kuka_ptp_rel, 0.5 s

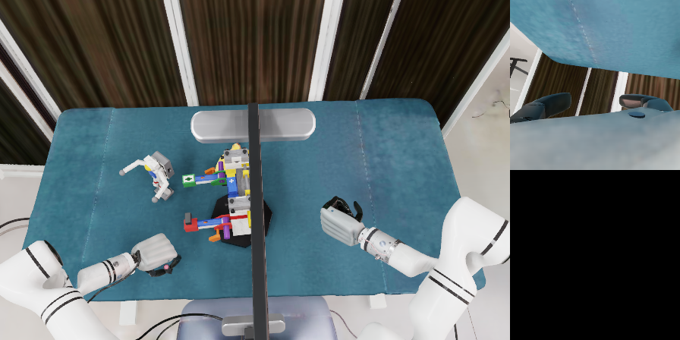R joints 65 -47 -35 -119 -87 75 -89, 393 -251 257, 72 -34 -60, 24 94 -24, 51, tips -12 91 129, -26 132 150, -24 69 86, -40 74 74, -55 78 62. L joints -56 -69 31 -84 98 67 -2, 303 235 79, -16 -11 -98, 55 -84 0, 15, tips -13 98 115, 3 115 148, 10 72 83, 28 75 80, 45 79 71. Camera -43 0 1238, 49 -2 -87, -6 -100 -1

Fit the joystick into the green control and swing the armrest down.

R: GRIP(54.7)
L: PTP_REL {A1 1.25, A2 7.72, A3 -7.01, A4 -28.82, A5 -28.61, A6 -2.55, A7 40.30}
L: GRIP(0.0)
